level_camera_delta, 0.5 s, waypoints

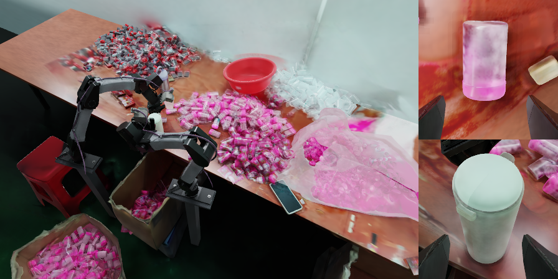R -287 943 853, 9 17 98, 100 -1 -9, 49. L -291 1086 1071, 43 90 0, 7 -3 -100, 55. Camera 1155, 0 78 63, 100 0 0

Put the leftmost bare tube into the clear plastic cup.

R500500500500500500501 L529503505502503527501
